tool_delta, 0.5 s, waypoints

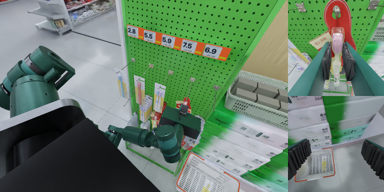R 732 765 30, 50 67 55, 73 2 -69, 80. L 193 523 398, 37 36 86, 91 5 -41, 17. Base. Head 42 48. Camera 1601, 0 74 67, 100 -1 0

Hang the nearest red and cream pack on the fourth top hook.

R500500500 L501502518500500499497 B500500500 E500500
